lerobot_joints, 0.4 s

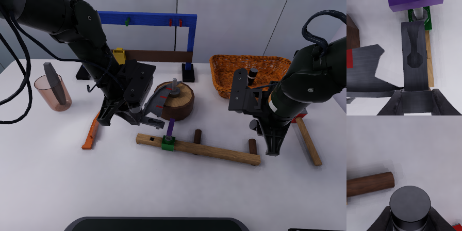R joints 27 90 -34 -36 32 -20, 261 -250 80, 31 -19 -93, 92 -20 35, 26. L joints -28 107 -65 -23 47 89, 278 61 94, -6 -33 -94, -97 24 -2, 24. Camera -19 -18 439, 65 -3 -76, 0 -100 3
{"right_j1.pos": 26.6, "right_j2.pos": 90.3, "right_j3.pos": -33.7, "right_j4.pos": -36.3, "right_j5.pos": 31.6, "right_j6.pos": -19.9, "right_grip.pos": 26, "left_j1.pos": -28.2, "left_j2.pos": 107.1, "left_j3.pos": -65.2, "left_j4.pos": -23.4, "left_j5.pos": 47.1, "left_j6.pos": 89.3, "left_grip.pos": 24}

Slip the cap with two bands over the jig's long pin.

{"right_j1.pos": 21.9, "right_j2.pos": 85.3, "right_j3.pos": -29.5, "right_j4.pos": -41.3, "right_j5.pos": 9.6, "right_j6.pos": -11.8, "right_grip.pos": 0, "left_j1.pos": -28.2, "left_j2.pos": 107.1, "left_j3.pos": -65.2, "left_j4.pos": -23.4, "left_j5.pos": 47.1, "left_j6.pos": 89.3, "left_grip.pos": 0}
